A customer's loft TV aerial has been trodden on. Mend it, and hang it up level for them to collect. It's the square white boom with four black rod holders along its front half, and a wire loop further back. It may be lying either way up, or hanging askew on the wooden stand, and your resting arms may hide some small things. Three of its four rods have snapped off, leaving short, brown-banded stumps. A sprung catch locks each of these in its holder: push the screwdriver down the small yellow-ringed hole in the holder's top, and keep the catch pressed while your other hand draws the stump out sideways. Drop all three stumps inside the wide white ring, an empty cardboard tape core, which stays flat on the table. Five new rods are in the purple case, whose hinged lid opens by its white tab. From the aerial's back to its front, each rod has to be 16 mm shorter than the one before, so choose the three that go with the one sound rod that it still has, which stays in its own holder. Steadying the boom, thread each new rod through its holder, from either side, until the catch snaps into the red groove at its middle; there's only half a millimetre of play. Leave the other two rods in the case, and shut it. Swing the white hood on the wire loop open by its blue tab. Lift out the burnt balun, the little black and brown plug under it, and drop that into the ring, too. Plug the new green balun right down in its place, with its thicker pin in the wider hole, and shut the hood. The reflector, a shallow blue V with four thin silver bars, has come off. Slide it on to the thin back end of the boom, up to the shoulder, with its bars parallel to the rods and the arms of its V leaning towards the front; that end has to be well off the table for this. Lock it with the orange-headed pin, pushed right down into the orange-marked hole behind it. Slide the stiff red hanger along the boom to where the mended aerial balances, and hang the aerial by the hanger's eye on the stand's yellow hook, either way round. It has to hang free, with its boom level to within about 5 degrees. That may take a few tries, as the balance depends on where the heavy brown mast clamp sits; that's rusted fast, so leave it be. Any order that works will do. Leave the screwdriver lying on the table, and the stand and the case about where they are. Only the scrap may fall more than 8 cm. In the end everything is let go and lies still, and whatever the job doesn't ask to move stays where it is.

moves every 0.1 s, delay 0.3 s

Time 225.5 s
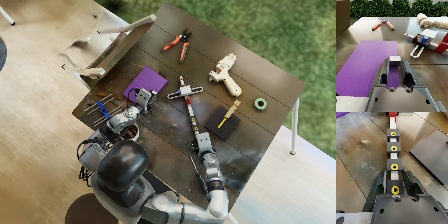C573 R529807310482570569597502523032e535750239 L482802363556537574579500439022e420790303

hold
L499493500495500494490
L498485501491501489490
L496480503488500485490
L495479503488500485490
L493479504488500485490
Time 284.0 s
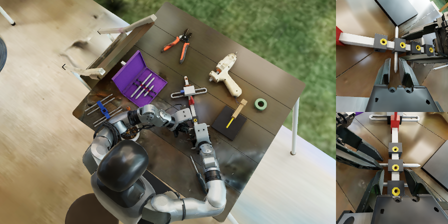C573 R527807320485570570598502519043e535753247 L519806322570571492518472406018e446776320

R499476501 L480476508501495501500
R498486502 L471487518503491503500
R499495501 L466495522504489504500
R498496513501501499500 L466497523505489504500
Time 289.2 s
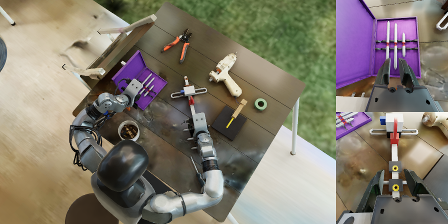C573 R526804329486570570599503517043e533753256 L463804362536577552578507437018e412772318

R500501501500500500489 L503510504
R499501501500500500489 L504510505
R499501500500500500494 L504507503
L503504501
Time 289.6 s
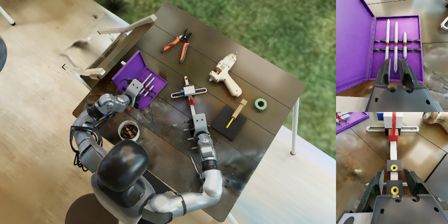C573 R526806330486569571599502517039e532755256 L464807364536577553578506438018e413773318

L501504498
L501504497
L501504497499501501483
L501504497499501501483
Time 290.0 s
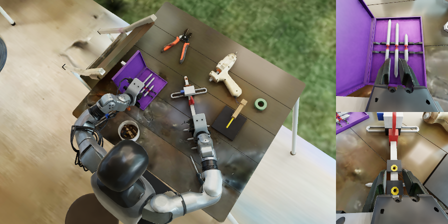C573 R526806330486569571599502517033e532755256 L465807365536576554579506439018e414774318

L500504497500501501494
L499504497500501501494
L500504498499501501494
L499504498
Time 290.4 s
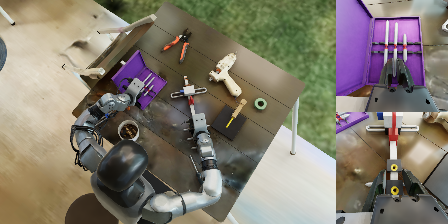C573 R526806330486569571599502517033e532755256 L465807365537576553578505438007e414774318

L499504498
L499504497
L499504497
L497498494
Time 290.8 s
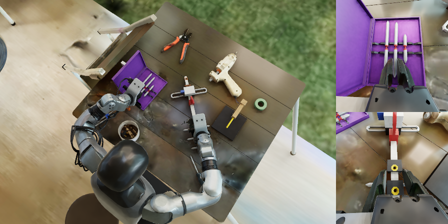C573 R526806330486569571598502517033e532755256 L465807365537576553578505438007e414774318

L495492491
L493483488
L495475487
L507481479498507498494
L517490473495514497494
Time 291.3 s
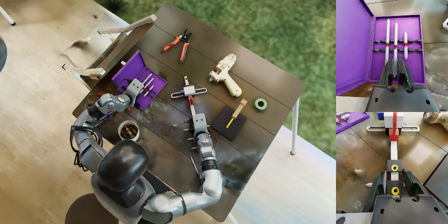C573 R526806330486569571598502517033e532755256 L464806364536577553578506438007e413773318

L524499468493519496494
L527502467492521496494
L530506466491521496494
L530508466491521496494
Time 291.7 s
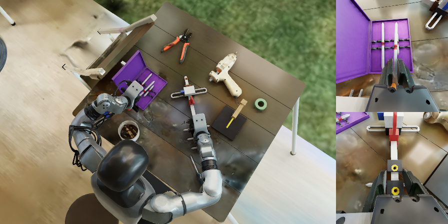C573 R526806330486569571598502517033e532755256 L466800357542577548572503431007e412771318

L530509466491521496494
L530509467492520497494
L521507477494514498494
L518508479494512499494e508496506
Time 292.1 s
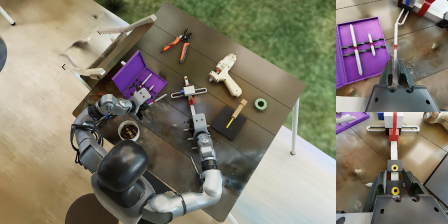C573 R526806330486569571598502517033e532755256 L476801346556578527553491416007e414772319

L519507480494512498494e508496506
L522505479494512497494
L515505485496508498494
L512504488496507499494
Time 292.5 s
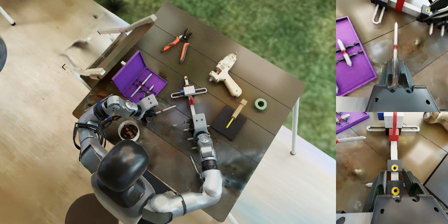C573 R526806330486569571598502517033e532755256 L483803338562578510537483408007e418772321

L512503489497506499494
L513502489497506498494
L510502490497505499494
L509501492498505498494
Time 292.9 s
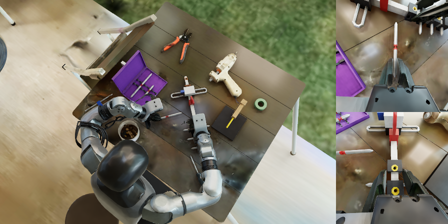C573 R526806330486569571598502517033e532755256 L489804333564577500527478406007e421772322

L509501492498504498494
L509501492498504499494
L509500493498504499494
L508501493498504499494
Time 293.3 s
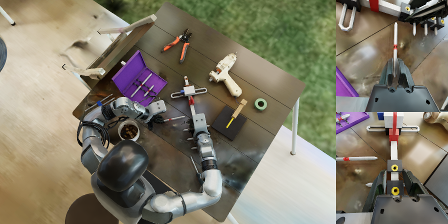C573 R526806330486569571598502517033e532755256 L491805330565576494521475406007e423772323

L505501495499503499494
L504500496
L503499498
L503498498
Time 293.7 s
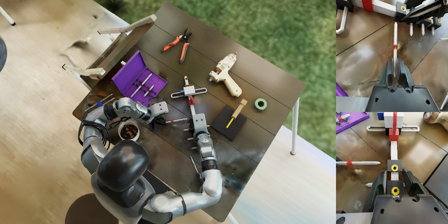C573 R526806330486569571598502517033e532755256 L493806329565575490518473405007e425773323

L502499497
L502499498
L502499498
L502499498
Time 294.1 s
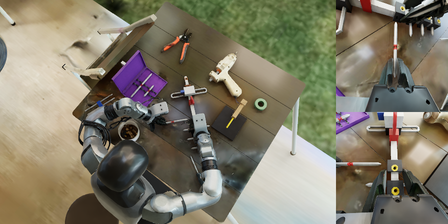C573 R526806330486569571598502517033e532755256 L494806329565575490517472405007e425773323

L502499498
L502499498
L502499498
L502499498
L502499498
L505499498
L508500498499500499494
L506500499
L506502501
L507501501
L506501500
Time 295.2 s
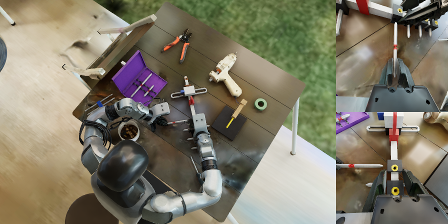C573 R526806330486569571598502517033e532755256 L495806328566574489516472405007e426773323

L502501500
hold
hold
hold
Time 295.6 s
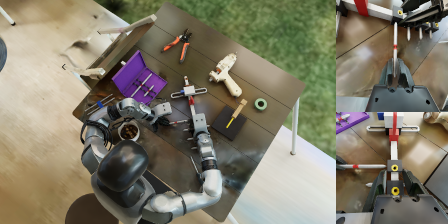C573 R526806330486569571598502517033e532755256 L497806328566574489516471406007e428773323

L503501501500499498494
L505502501
L505502501501499498494
L505503501501499498494
L505502501
L505502501500499498494
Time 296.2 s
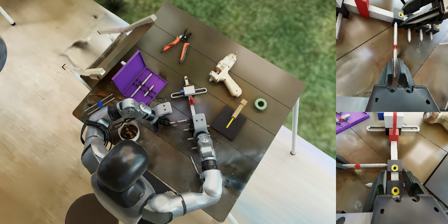C573 R526806330486569571598502517033e532755256 L498806328567573490517472406007e428774323

L504501500
L503501500
hold
hold
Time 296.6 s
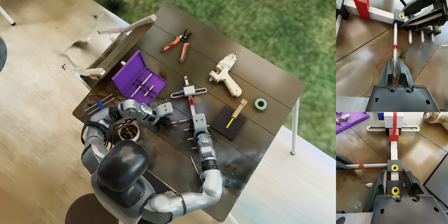C573 R526806330486569571598502517033e532755256 L500807329569572491518472406007e429774322

hold
hold
L507499502
L514499503
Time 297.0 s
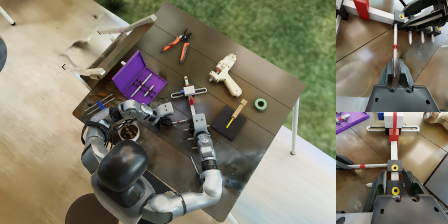C573 R526806330486569571598502517033e532755256 L500807329569572491518472406007e429775322

L518499504
L518498505500500501494
L519498505
L519498505
L520498505500501501494
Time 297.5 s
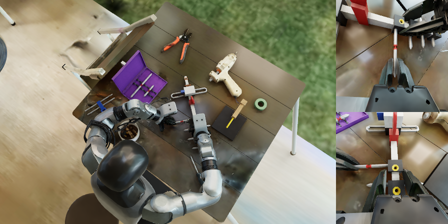C573 R526806330487569571599502517033e532755256 L505807329569572491518472406007e434774323

L520498505
L517499504
L514499503
L512499503
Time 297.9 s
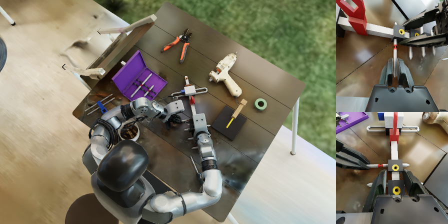C573 R526806330487569571599502517033e532755256 L512807331568573491518472406007e441772324

L511499502
L507499502
L506499502
L507498502
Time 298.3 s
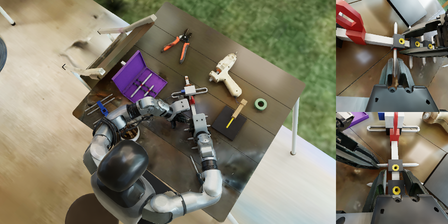C573 R526806330487569571599502517033e532755256 L517806332568573490518471406007e446770324

L506498502
L503498501
L502499500
L499498499
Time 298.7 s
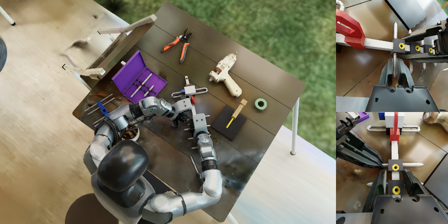C573 R526806330486569571599502517033e532755256 L519807332568573490518471406007e448769323

L496498499
L497498498
L498498499
L499498499
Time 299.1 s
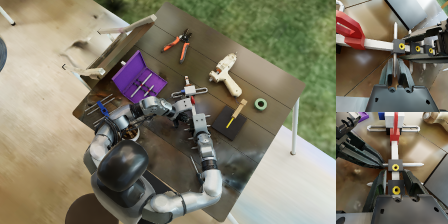C573 R526806330486569571599502517033e532755256 L519807332568573490517471406007e448769323

L499498499
hold
hold
hold
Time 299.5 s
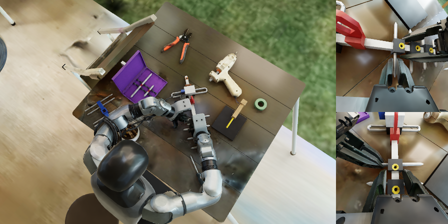C573 R526806330486569571598502517033e532755256 L518807332568573491517472406007e448770323

hold
hold
hold
R500500500500500500513 L501499500500500500514
R500500500500500500513 L501499500500500500511
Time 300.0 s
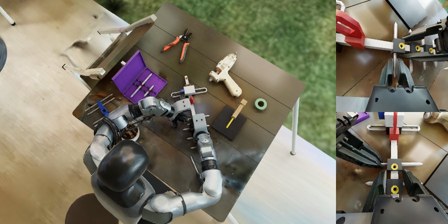C573 R526806330486569571598502517033e532755256 L518806332568573491518472406007e447770323

R500500500500500500507 L501499500500500500507
hold
hold
hold
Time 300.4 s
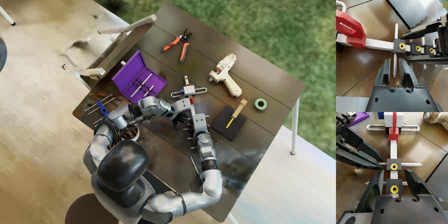C573 R526806330486569571599502517045e532755256 L518806333567573492518472406018e447769324

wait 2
R501485499500501500500 L496488499
R502470497500502500500 L493475500
R503460501501507500500 L485475505503496499527
R505459505502511500500 L479483511505491499527
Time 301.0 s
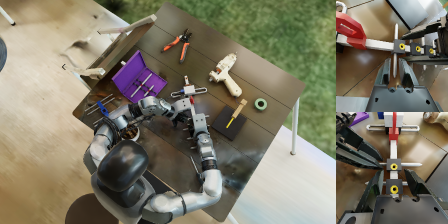C573 R526806330486569571599502517045e532754256 L518806333567573491518472406018e447769324

R505463506502513500500 L477489513505490498514
R509463507501514499500 L473489516507487497500
R512462507501515499500 L467490519509484497500
R510472505501511500500 L475492513507488497500
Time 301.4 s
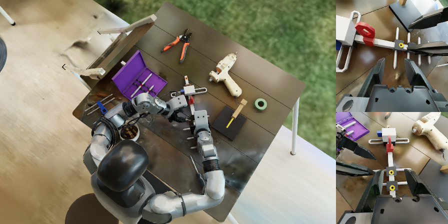C573 R527793331493568573600501509045e533749255 L512799335568573497523475406043e443770325

R511477504500510500500 L474490512507488497500
R515476505500511500500 L468492514508486498500e469506493
R513479504500510500500 L471493512507488498500e471504494
R516482502499510500500 L472490509507488497500
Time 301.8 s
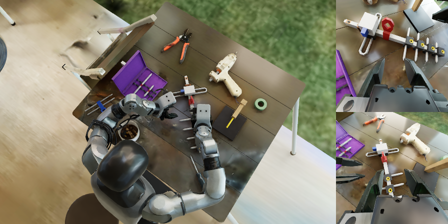C573 R530782333505567574600499494045e533744257 L503797340570570514537481409044e434774323

R519482502499510500500e496499508 L468492508507487496500
R519482502500510500500e496501509 L467493510507487497500
R524482500500511499500 L467490510508487497500
R531480497500513498500 L464490511508486497500
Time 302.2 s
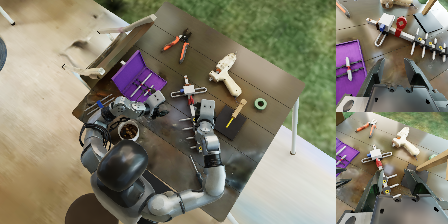C573 R535775335514567573598499483045e532741259 L492795343568567529550487414044e424776320

R529482497500512499500 L464492509508487498500
R531483493500513500500 L464490511509486497500
R534484490500515500500 L461490514509485498500
R532485489501515500500e499498502 L461491514509486499500
